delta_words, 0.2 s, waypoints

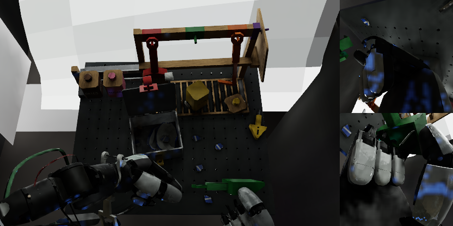R 141 707 152, 28 -30 91, 12 -93 -34, 2, tips 52 92 70, 52 65 74, 28 80 14, 41 79 -2, 54 79 -14. L -3 735 159, 100 -6 4, 3 87 49, 37, tips 39 -105 75, 39 -42 77, 23 -73 15, 37 -72 0, 53 -72 -12. Camera 851, -2 90 43, 100 2 0

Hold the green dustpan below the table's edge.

R right 0 tipaway 0 close 2t500500500i500500500 L right 16 up 3 away 6 tipnear 3 ccw 3 tipleft 1 close 2t500499500i500500500
